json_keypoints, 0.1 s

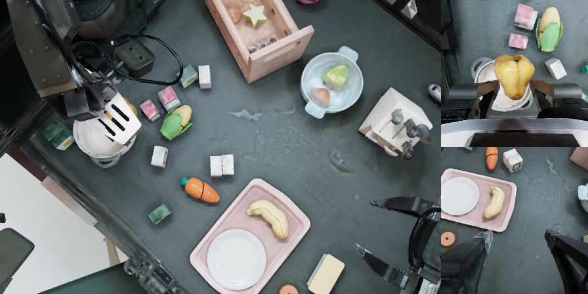R -4 -175 188, -18 69 -70, 97 26 1, 62. L -140 254 105, 3 1 -100, -2 -100 -1, 43. Camera -107 17 731, 9 9 -99, 66 -75 -1
{"right": {"points": [17.0, -257.9, 271.7, -44.3, -185.8, 187.2, 35.4, -164.6, 187.8]}, "left": {"points": [-143.3, 253.4, 225.0, -140.8, 223.0, 104.8, -139.3, 285.8, 105.4]}}

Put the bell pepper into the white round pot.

{"right": {"points": [17.0, -258.0, 271.8, -44.4, -185.8, 187.3, 35.6, -164.6, 187.9]}, "left": {"points": [-159.0, 276.3, 199.7, -157.9, 268.3, 79.6, -157.9, 288.3, 79.9]}}
